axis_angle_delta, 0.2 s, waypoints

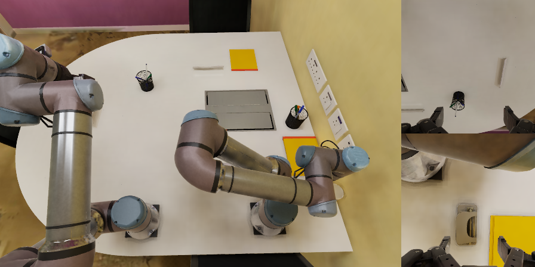R 130 -462 123, 10 0 -100, 100 0 10, 71. L 380 429 476, 49 -1 -87, 3 100 0, 87. Camera -160 11 1043, 51 0 -86, -2 -100 -1

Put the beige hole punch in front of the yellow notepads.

right position: 0.0 0.0 -0.2; gripper: 7.1
left position: 0.0 0.0 0.0
